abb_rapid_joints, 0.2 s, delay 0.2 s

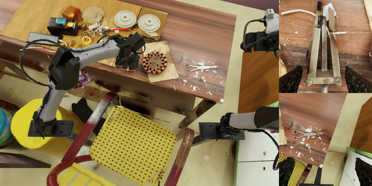R joints -13 78 98 -84 -6 -13, 277 -454 298, 44 1 -90, 2 -100 0, 94. L joints -50 134 110 -54 -10 -38, 351 49 27, 27 -4 -96, -19 -98 -1, 68. Camera -157 -10 888, 36 0 -93, 1 -100 1
T_ROB_R: MoveAbsJ [-13.0,77.9,98.2,-84.4,-5.7,-13.0], vmax, fine, tool0;
T_ROB_R: g_MoveTo 94.0;
T_ROB_L: MoveAbsJ [-49.6,134.1,110.0,-53.7,-10.3,-37.9], vmax, fine, tool0;
T_ROB_L: g_MoveTo 67.8;

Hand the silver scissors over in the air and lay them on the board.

T_ROB_R: MoveAbsJ [-13.3,76.9,92.5,-80.1,-8.9,-19.5], vmax, fine, tool0;
T_ROB_R: g_MoveTo 88.0;
T_ROB_L: MoveAbsJ [-49.6,129.7,109.3,-53.5,-10.3,-38.0], vmax, fine, tool0;
T_ROB_L: g_MoveTo 68.6;
